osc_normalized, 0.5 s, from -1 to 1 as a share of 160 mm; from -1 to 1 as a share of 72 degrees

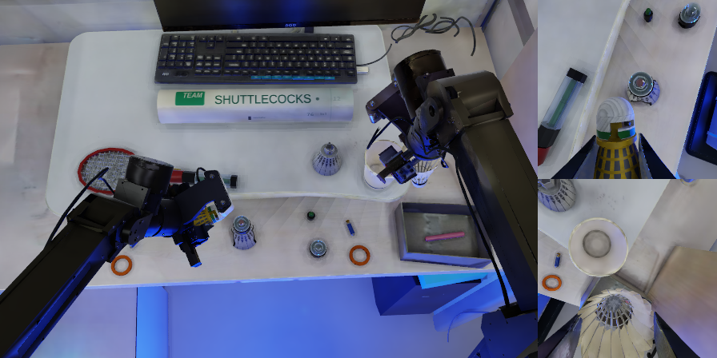R 370 -247 233, 27 -16 -95, 50 -82 27, 59. L 324 108 119, 31 -46 -83, -92 -35 -15, 35. Camera 14 5 909, 43 -2 -90, -5 -100 -1

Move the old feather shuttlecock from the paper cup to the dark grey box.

[-0.319, -0.215, -0.654, -0.351, 0.246, 0.359, -0.32, 0.037, -0.231, 0.239, -0.114, -0.136, -0.097, 1.00]
